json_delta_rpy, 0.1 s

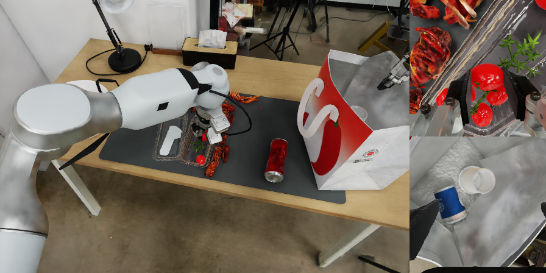R 702 -359 337, 33 4 -94, 81 -52 26, 98. L 659 83 27, 20 8 -98, -60 80 -6, 30. Camera 136 -28 753, 58 12 -80, 20 -98 0

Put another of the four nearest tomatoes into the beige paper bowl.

{"left": {"position": {"x": -0.9, "y": -0.3, "z": 12.9}, "grip": 0.28}}
